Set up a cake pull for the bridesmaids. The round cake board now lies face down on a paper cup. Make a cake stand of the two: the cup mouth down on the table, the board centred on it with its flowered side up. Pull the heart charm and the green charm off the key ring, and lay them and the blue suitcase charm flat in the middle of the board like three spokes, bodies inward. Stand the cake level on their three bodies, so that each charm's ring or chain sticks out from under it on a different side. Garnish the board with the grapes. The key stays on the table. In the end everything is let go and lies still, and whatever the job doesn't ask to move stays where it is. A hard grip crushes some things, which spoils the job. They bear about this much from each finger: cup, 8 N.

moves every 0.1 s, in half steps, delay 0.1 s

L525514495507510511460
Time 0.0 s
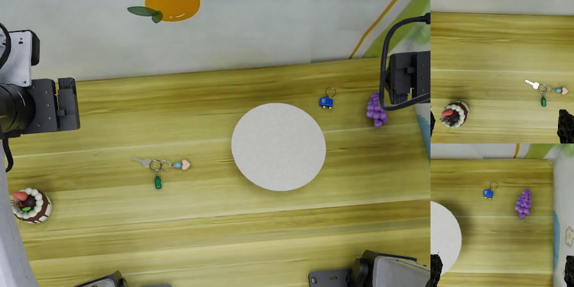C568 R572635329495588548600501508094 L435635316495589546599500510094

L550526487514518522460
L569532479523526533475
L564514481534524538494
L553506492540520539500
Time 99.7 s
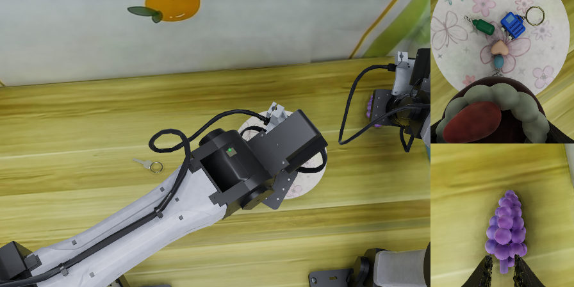C568 R585693345505587548599500488019 L518665301521592533585499448053

L503496508
L502498504
hold
hold
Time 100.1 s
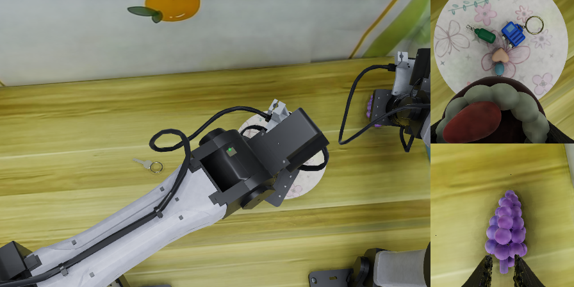C568 R585693345505587548599500488019 L518664302522591536586500448053

hold
L515508524
L531514548
L535516548
L533518552
L529514545
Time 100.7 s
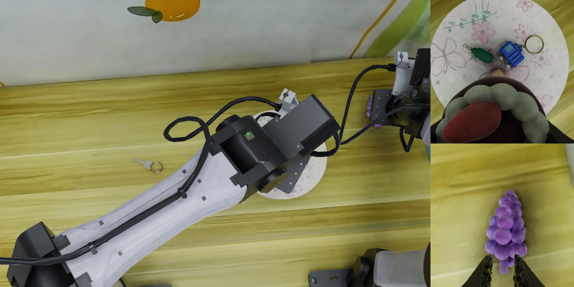C568 R585693345505587548599500488019 L523666308520591536586500450053

L531510546
L524510535
L516518520498506500500
L511522509496506500500
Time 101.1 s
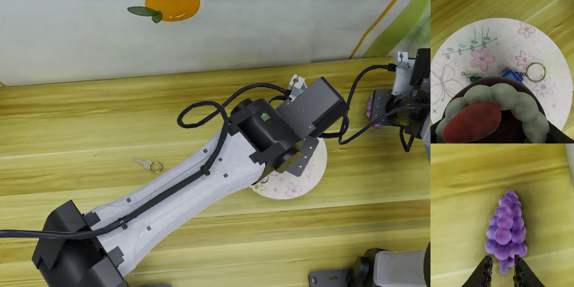C568 R585693345505587548599500488019 L527668315520591537587501450053

L507524507496506498500
L506526505496504498500
L504528502496504500500
L500536496494506501500
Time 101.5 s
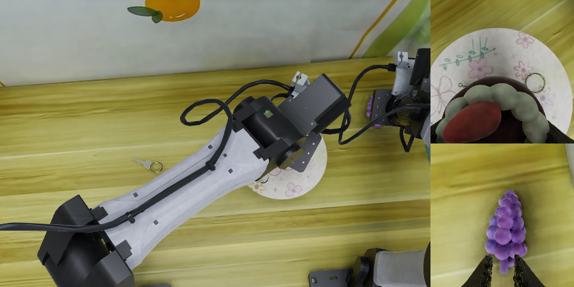C568 R585693345505587548599500488019 L529669317522590539587500450053

L495544491492506503500
L491548489491506505500
L491544489491504505500
L491536489492504503500
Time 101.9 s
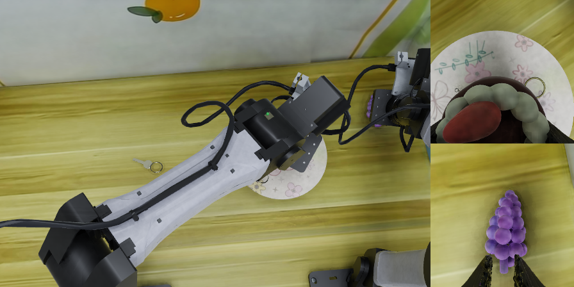C568 R585693345505587548599500488019 L530671318522589539586500450053

L493530489492504503500
L491530489492504503500
L489528489491504505500
L489530489491504505500
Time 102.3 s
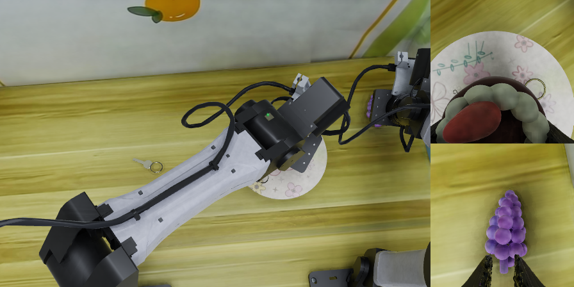C568 R585693345505587548599500488019 L530672318522589539586500450053

L491524489492504503500
L495518491494504501500
L499508494
L502502496
